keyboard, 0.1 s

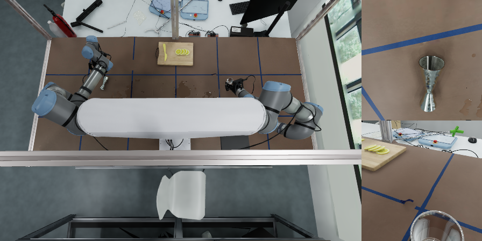R 433 1496 682, -29 60 74, 93 0 37, 46. L -676 1478 734, -11 86 -50, 97 0 -22, 88. Camera 1596, 1 97 22, 100 -1 0

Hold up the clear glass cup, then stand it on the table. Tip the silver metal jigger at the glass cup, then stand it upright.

R> x41 L> f4 s1 x1
